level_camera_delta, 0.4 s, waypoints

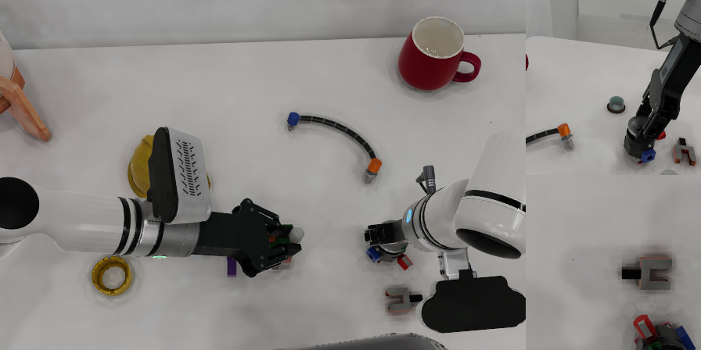R 171 708 250, -2 96 27, -100 0 -9, 43. L 30 665 228, 81 57 12, 19 -7 -98, 16. Camera 775, 0 90 43, 100 0 0

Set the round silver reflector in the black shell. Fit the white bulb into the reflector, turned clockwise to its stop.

R500504500500501500489 L500500500500500500485
